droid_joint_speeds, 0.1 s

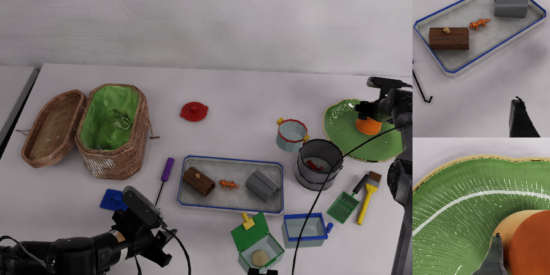R joints -11 141 -124 3 45 -3, 606 -395 56, 53 -6 -84, -13 -99 -1, 62. L joints -89 30 -31 43 65 -59, 136 162 207, 59 -50 -64, -64 -77 0, 35. Camera -217 56 957, 62 4 -78, 6 -100 0

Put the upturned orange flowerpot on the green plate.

[0.01, -0.03, 0.04, -0.03, -0.03, 0.02, 0.23, 0.00, 0.00, 0.00, 0.00, 0.00, 0.00, 0.66]
